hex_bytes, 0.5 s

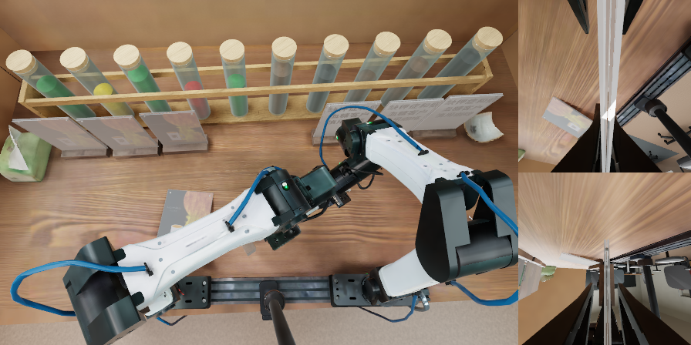R 110 671 137, -67 62 -41, 52 0 -85, 32. L 24 638 81, -4 100 -2, 54 0 -84, 6. Camera 786, 0 95 31, 100 0 0

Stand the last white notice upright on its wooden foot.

7E57E278D80C8AC7E2FFF82B7E97E882088B7DFFFF
